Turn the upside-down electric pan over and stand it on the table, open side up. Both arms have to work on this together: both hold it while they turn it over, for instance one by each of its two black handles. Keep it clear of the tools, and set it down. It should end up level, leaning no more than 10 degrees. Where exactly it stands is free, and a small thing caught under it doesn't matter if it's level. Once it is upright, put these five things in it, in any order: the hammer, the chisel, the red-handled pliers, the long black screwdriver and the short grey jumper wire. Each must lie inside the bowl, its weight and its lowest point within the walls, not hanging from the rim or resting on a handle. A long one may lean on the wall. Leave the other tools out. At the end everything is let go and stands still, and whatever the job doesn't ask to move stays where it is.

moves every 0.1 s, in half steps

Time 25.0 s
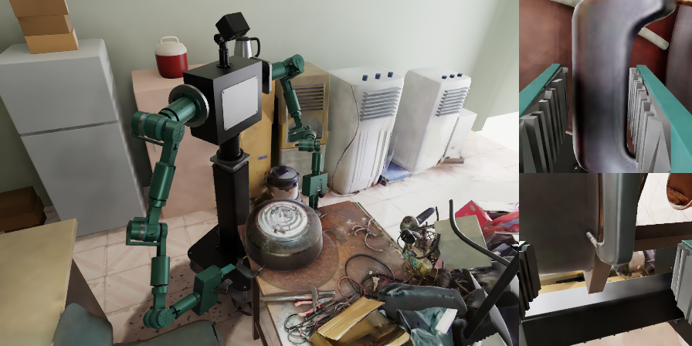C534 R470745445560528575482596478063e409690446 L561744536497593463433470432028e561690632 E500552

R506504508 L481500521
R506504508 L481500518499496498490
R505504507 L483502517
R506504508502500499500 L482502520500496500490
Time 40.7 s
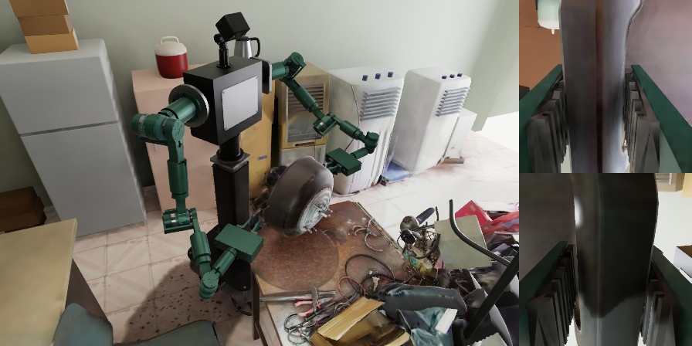C534 R495705477548496587413498548026e431697473 L569700551415508448553505415023e593676643 E500552

R492492506523502515490 L501484494518502522490
R493496505523500515490 L501486494517502520490
R493496505525500514490 L503488493517502520490
R493496505525502514490e485506510 L503490493517502520490
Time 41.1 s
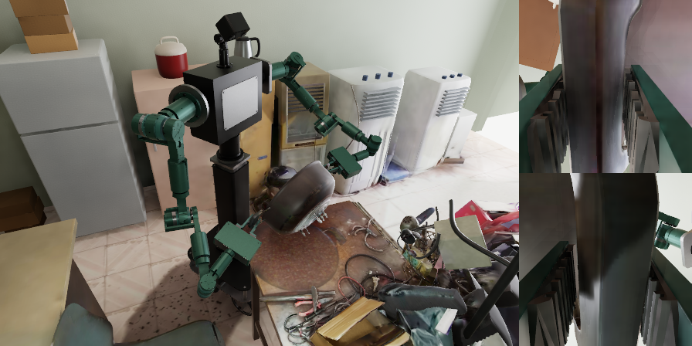C534 R494704478551485585417468545026e431698476 L570698550414502450548536420023e594673638 E500552

R492498506523502515490e481506511 L501488492518500519490
R490498503523500515490 L497490492518500519490
R488498501524500517490 L495492493520500520490
R487498499523500515490 L491490491520498520490
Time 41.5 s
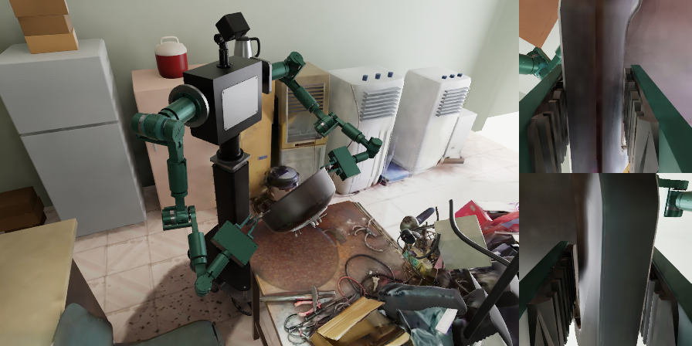C534 R492704478555477581425445536026e428699478 L569697549414498449540560431023e593673636 E500552

R484498499525500514490 L489490491520498520490
R482498496524500517490 L486494490520498520490
R481496494524500517490e473506507 L483494490520496520490
R477496492524500517490e468506503 L479494491518496519490
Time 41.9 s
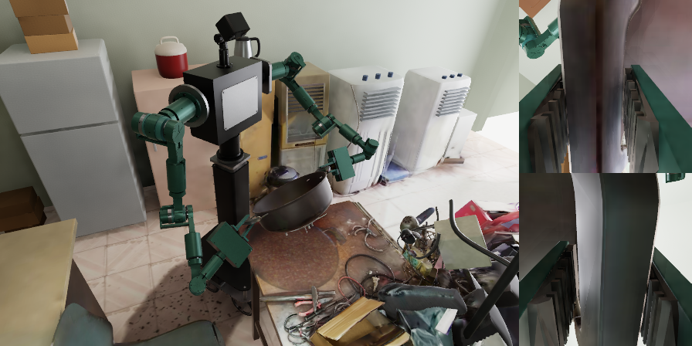C534 R488704477559471576436426521026e425699480 L566696547416493446528580447023e591676639 E500552

R476498490523498515490 L476494490518496519490
R475500489523498515490 L473496490517496520490
R476502487522498516490 L474500491517494520490
R484500492513500508490 L483498493510496510490
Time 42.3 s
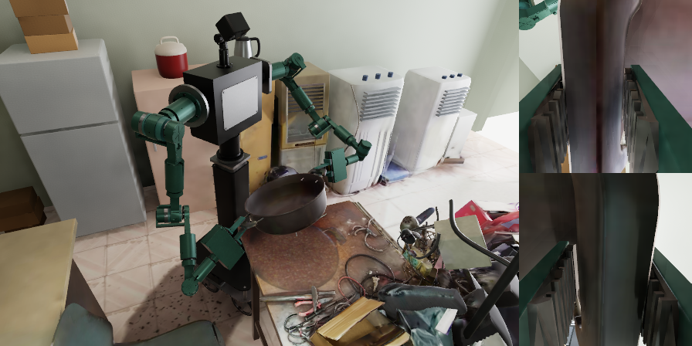C534 R483704475562466571448415505026e422700480 L561696545419490442516592463023e587681644 E500552

R485504493512500506490e472502495 L482502496506498508490
R481508491515498511490e467502492 L478506494511496512490
R479508491515498511490 L478506494511496512490
R481508491514498510490 L479508495508496511490
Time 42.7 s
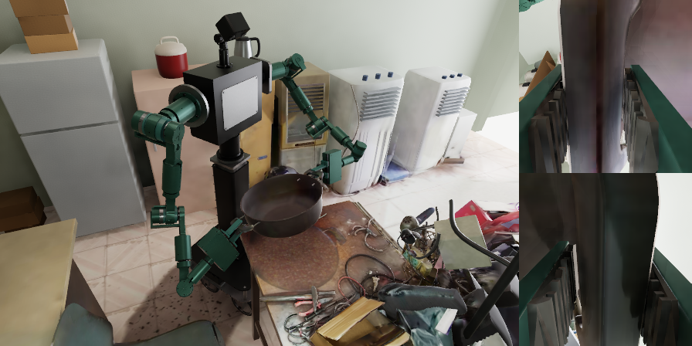C534 R480706473564464568457410493026e417700479 L557697544422489438507596475022e584683647 E500552

R483510490513498511490 L478510494508496511490
R483510490511498509490 L478510494510496510490
R485508493509498506490 L482506496506496508490e502502513
R488508494508498504490 L485506496505498507490e505498511
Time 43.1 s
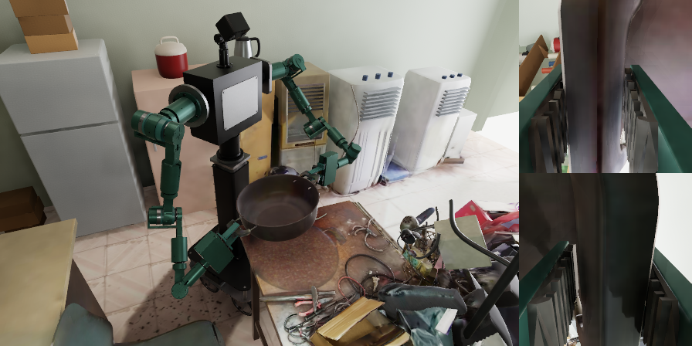C534 R477709471566464565466408483026e415700478 L554700542425488435498599484022e582685650 E500552

R488508494508498504490e479500491 L488506497505498507490
R487506495506500505490e477500492 L487504495505498507490
R487506495506500505490 L487504495503498505490
R489506495505500504490 L488504497502498503490
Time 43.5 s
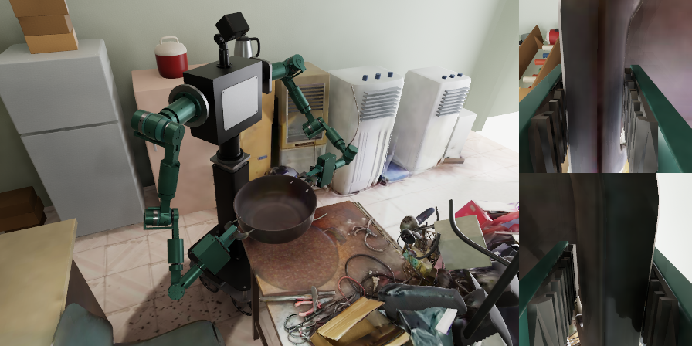C534 R475711470568463564471407477026e412700476 L551702541427488433493599490022e582686651 E500552

R492504496504500502490 L489502498502498503490e511494509
R493502497503500500490 L492500499500498503490e517490507
R496504498 L499500498
R497506500 L499504498
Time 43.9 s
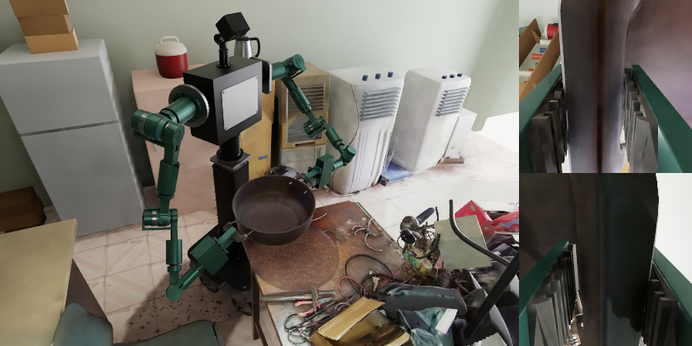C534 R474712469568463563474407474026e411700475 L550704541428488432490599493022e583685652 E500552

R498506501 L499504498
R498506501 L499502498
R498506501e491498487 L499502498e511492495
R500506500e491498487 L499502498e511492495
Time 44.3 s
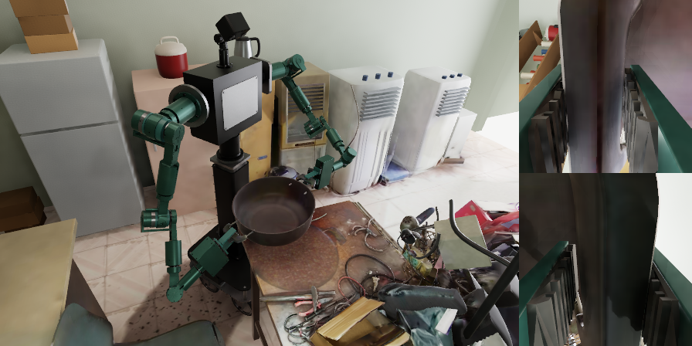C534 R474713469568463563472407475026e410699473 L550705541427488432492599491022e584684651 E500552

R499506498 L502504499
R500508500 L500506500
R500508500 L499506498
R500508500 L500506500
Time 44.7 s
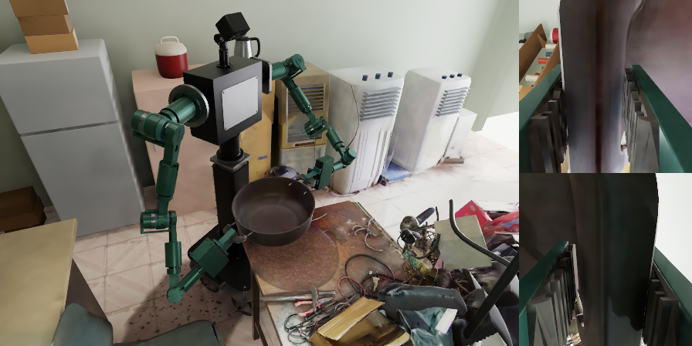C534 R473714469567462563471408475026e410699471 L549704541427486433491599489023e584684649 E500552

R500510503 L500508500
R501508502 L502506499
R501506502 L502502499
R501504502 L502504499
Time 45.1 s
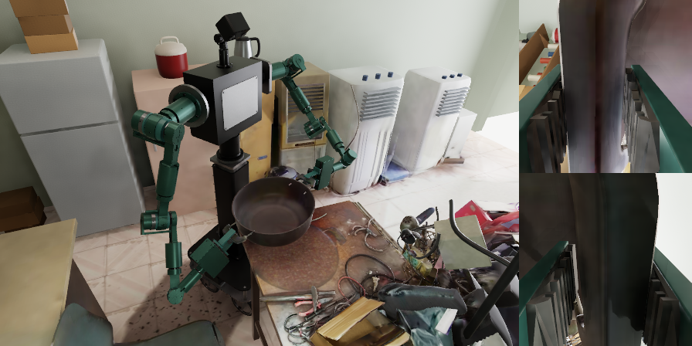C534 R473714469567461563471408474026e411699470 L549704541427485433490599488023e583684649 E500552

R501504502 L502504499
R501506502
R501506502 L502504499
R501504502 L502504499
R501504502
R501506502
